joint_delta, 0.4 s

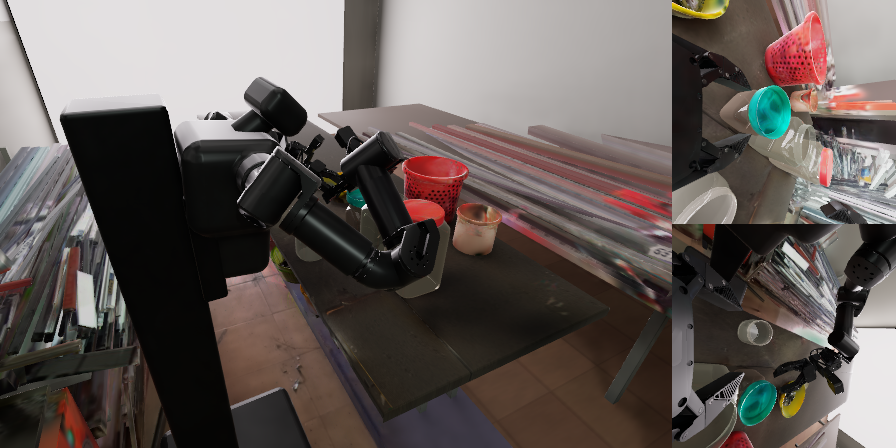R joints -54 -34 41 -145 -26 76 64, 278 56 273, -12 70 -71, 96 27 10, 103. L joints 33 55 31 -129 44 32 -37, 413 275 168, 59 -64 -50, -74 -68 0, 81. Camera -174 -873 762, 38 78 -50, 90 -43 1

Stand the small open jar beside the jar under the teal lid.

R495489480496494500509500 L507509505502493489487499
